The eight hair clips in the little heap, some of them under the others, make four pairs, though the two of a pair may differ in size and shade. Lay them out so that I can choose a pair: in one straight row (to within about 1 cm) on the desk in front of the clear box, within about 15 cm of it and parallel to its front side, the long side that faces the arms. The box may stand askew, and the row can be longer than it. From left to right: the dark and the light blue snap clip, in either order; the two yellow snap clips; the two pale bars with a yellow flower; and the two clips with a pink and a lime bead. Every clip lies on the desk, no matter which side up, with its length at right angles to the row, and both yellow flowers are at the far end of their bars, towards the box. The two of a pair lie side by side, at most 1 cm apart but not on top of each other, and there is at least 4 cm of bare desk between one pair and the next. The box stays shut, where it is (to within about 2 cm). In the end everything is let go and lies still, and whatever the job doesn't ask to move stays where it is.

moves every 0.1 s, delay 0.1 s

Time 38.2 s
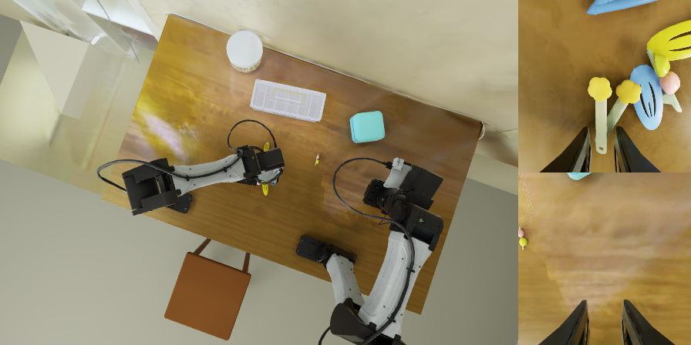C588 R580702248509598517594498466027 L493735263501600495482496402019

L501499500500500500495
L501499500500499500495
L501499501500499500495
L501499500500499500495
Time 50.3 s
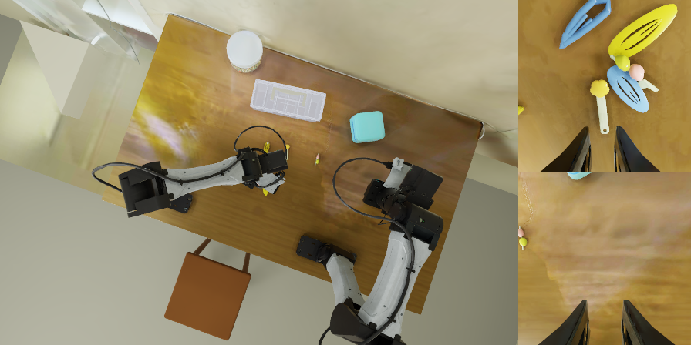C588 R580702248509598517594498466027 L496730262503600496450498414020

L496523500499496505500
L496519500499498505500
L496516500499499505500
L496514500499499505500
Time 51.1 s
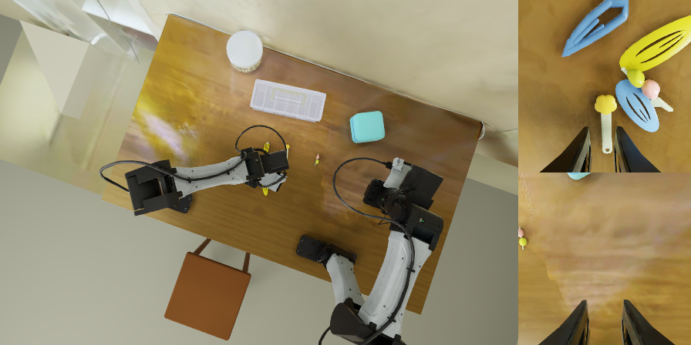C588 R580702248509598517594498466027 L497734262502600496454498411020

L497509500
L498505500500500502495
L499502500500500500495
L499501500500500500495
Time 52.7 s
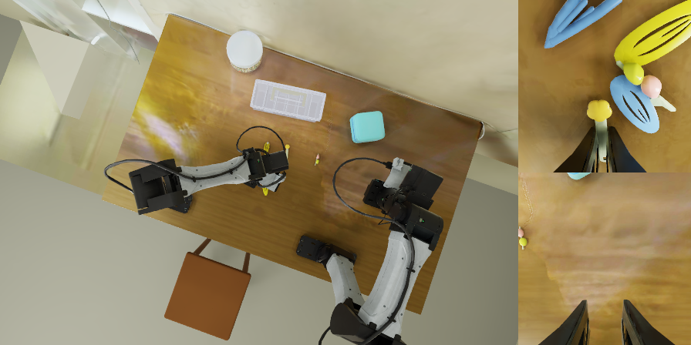C588 R580702248509598517594498466027 L495737262498600496454495411010

L521476504503453492500
L515483503503434494500
L512485502503425495500
L513485502503420494500
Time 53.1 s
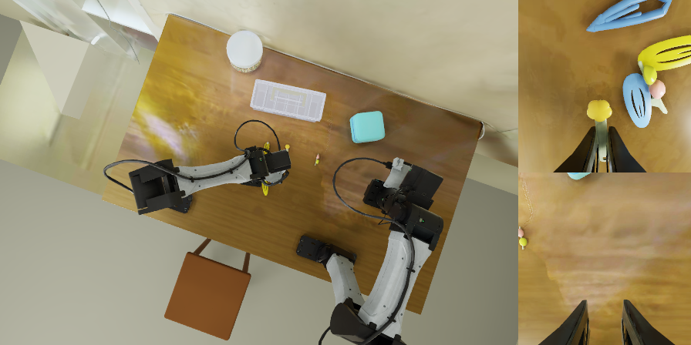C588 R580702248509598517594498466027 L495733262497600496494495400010

L513485503503418494500
L520481505503434494500
L526477508503450495500
L539475513503463494500
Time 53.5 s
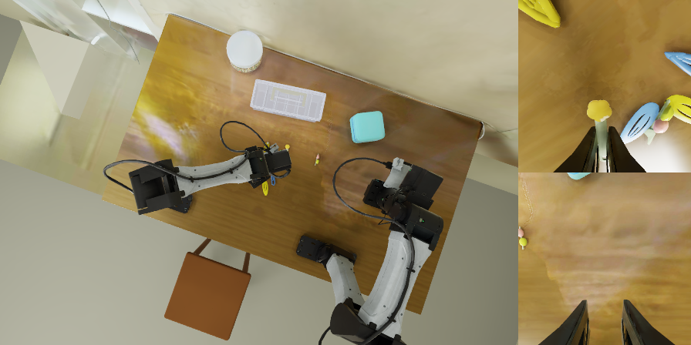C588 R580702248509598517594498466027 L496731263499600498561499421010

L545479515502470495500
L538485513502478496500
L539488514502481496500
L542489516502481497500
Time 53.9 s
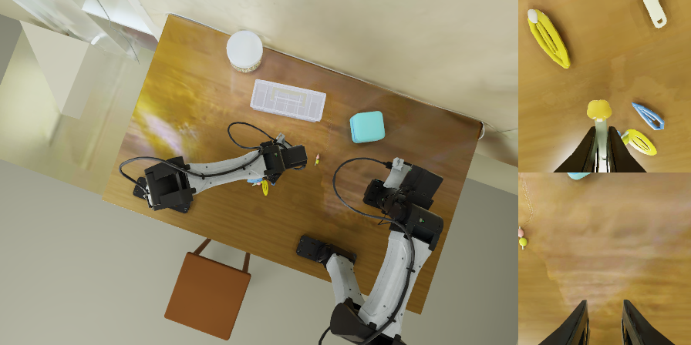C588 R580702248509598517594498466027 L505728266501600499579499439010

L544491517502482496500
L544492518502481496500
L540491518502481497500
L538491518502482496500
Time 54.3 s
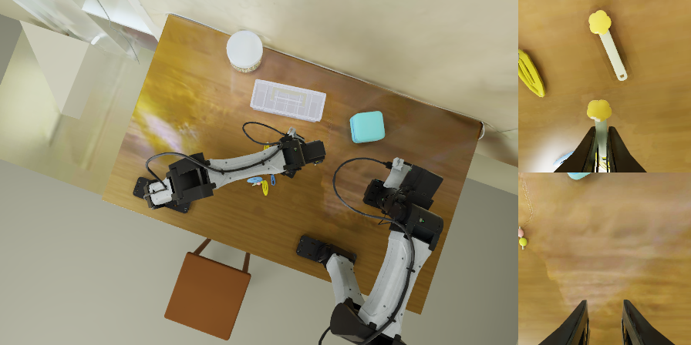C588 R580702248509598517594498466027 L517727269500600500588500453010

L526492514502486496500
L522491513502485496500
L520490512501485497500
L521491512502485497500
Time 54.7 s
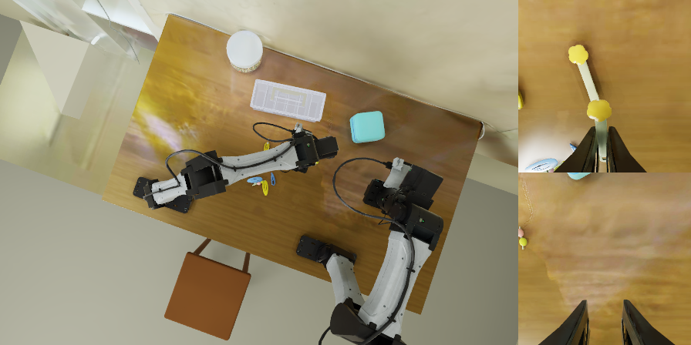C588 R580702248509598517594498466027 L526727272500600501594500467010

L514496513502489497500
L508499513502493497500
L504499513502496497500
L503499513501497497500
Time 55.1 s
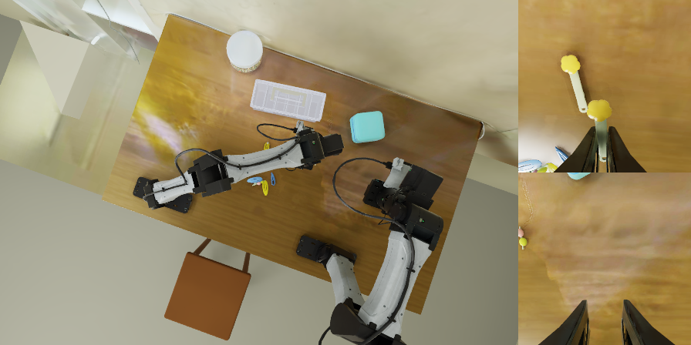C588 R580702248509598517594498466027 L528728273500600501597500476010

L502502511501498498500
L500505509
L500504507
L500502506
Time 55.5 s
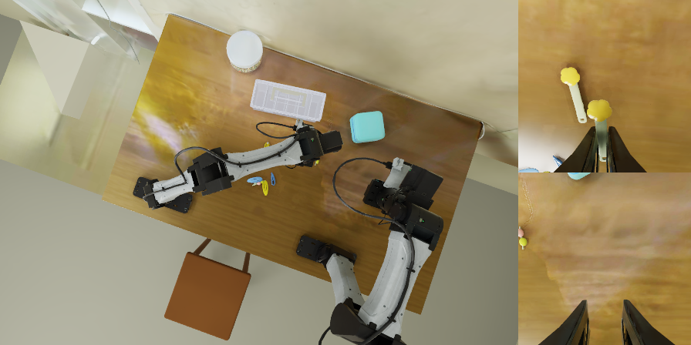C588 R580702248509598517594498466027 L529729275502600501597499477010

L501499507
L501499507
L501499507
L501499505
L500499503
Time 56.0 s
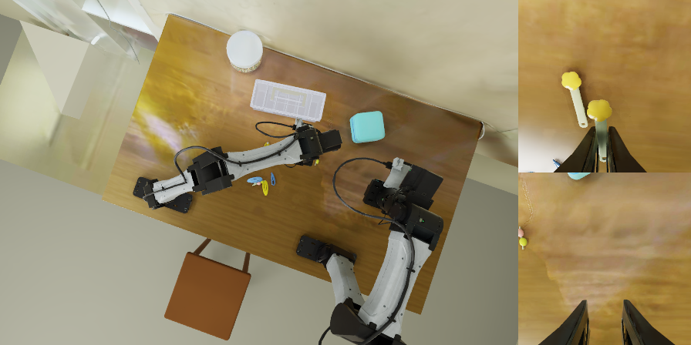C588 R580702248509598517594498466027 L529730276502600501598498478010

L501499501
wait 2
L498504501
L495508502
L494510502
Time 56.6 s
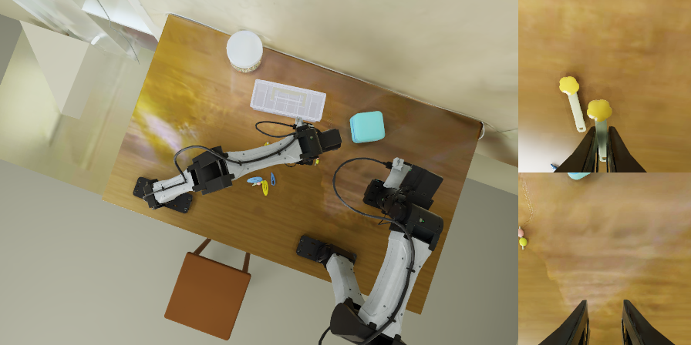C588 R580702248509598517594498466027 L529731276502600501598498478010

L497506503
L501500502
L501500501
hold
